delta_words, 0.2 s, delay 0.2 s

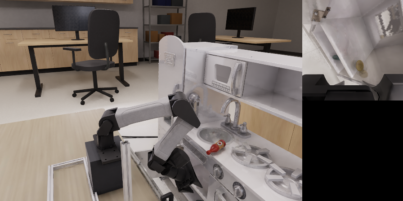R 195 672 709, 69 62 38, 70 -70 -14, 47. Camera 734, 0 35 94, 100 0 0

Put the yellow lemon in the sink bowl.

R right 6 down 19 away 10 tipnear 4 ccw 1 tipright 1 close 1
